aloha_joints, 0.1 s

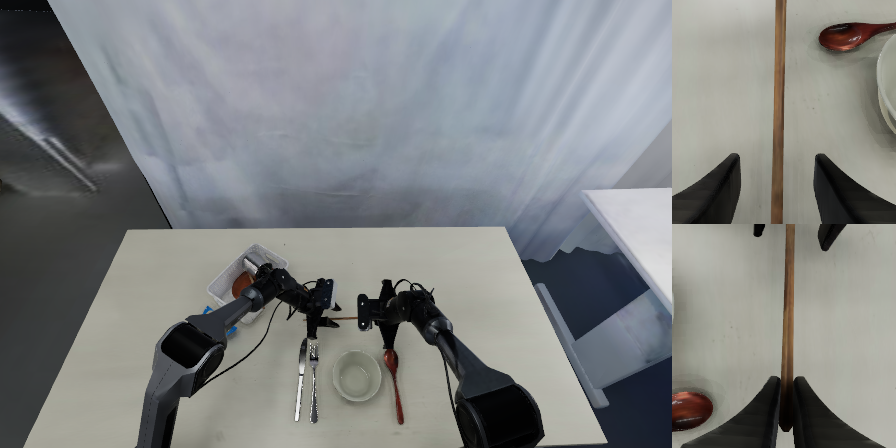R joints 16 91 -57 12 40 -83, 329 -178 130, 31 21 -93, 95 -5 31, 6. L joints -30 125 -89 -55 50 104, 353 -71 85, -4 -70 -71, -98 16 -10, 39. Camera -68 -34 955, 66 -4 -75, -3 -100 3
[-0.516, 2.186, -1.545, -0.953, 0.879, 1.816, 0.40, 0.272, 1.586, -0.988, 0.216, 0.704, -1.449, 0.06]

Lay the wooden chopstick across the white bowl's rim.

[-0.531, 2.202, -1.548, -0.967, 0.859, 1.823, 0.41, 0.272, 1.586, -0.988, 0.216, 0.704, -1.449, 0.00]
